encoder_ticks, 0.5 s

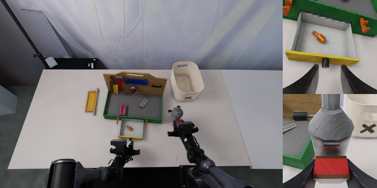R joints 23 67 -7 26 -25 -16, 269 -234 137, 86 13 -50, 14 -99 -1, 40. L joints -86 96 -25 -87 -44 10, 173 48 74, 72 -27 -64, -11 -95 28, 33. Camera -7 -1 988, 48 -3 -88, -2 -100 2
2311,2814,1969,2349,1759,1864,40,1069,3144,1768,1055,1545,2161,33

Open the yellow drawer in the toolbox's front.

2311,2814,1969,2349,1759,1864,0,1175,3074,1782,1271,1736,1880,34
